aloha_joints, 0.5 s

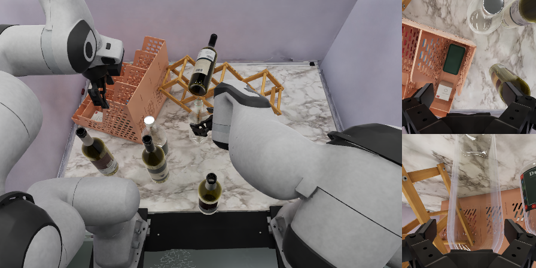R joints -30 -31 85 -156 154 150 6, 349 24 156, 55 57 -61, -73 68 -2, 85. L joints 1 -41 1 -152 0 112 46, 334 310 315, 1 0 -100, -100 0 -1, 85. Camera -165 40 935, 50 -2 -87, -2 -100 1
[0.009, -0.709, 0.009, -2.658, 0.004, 1.956, 0.801, 1.00, -0.532, -0.538, 1.480, -2.724, 2.680, 2.625, 0.102, 1.00]

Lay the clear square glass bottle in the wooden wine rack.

[0.009, -0.709, 0.009, -2.658, 0.004, 1.956, 0.801, 1.00, -0.543, -0.541, 1.495, -2.719, 2.696, 2.605, 0.110, 1.00]
